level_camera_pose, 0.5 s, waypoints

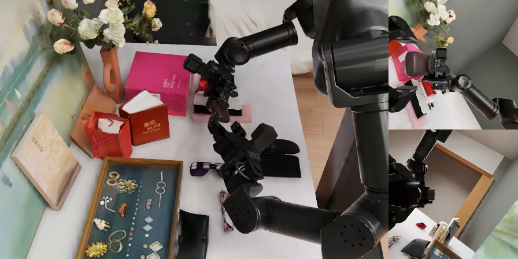R 69 810 872, -7 -20 -98, -57 81 -13, 36. L 83 813 813, -20 -1 98, 80 58 16, 74. Camera 1035, 0 72 69, 100 0 0
R517703468493480402443581487036 L521703453480499598580558516074

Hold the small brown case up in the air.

R517703468493480402443581487000 L520703458480499598580558516021
